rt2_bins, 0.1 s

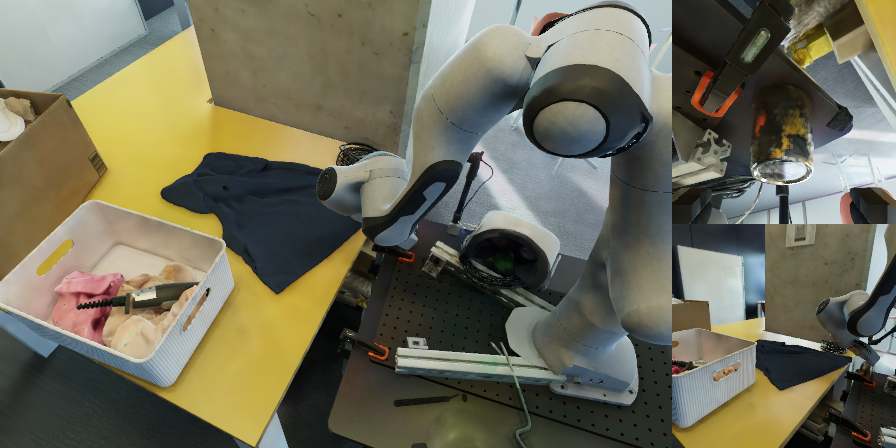R 403 -166 88, -49 -50 -71, 71 -71 1, 76. Camera 312 503 841, 24 -60 -76, -93 -37 0

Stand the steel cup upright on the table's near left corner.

0 126 127 124 128 128 128 1
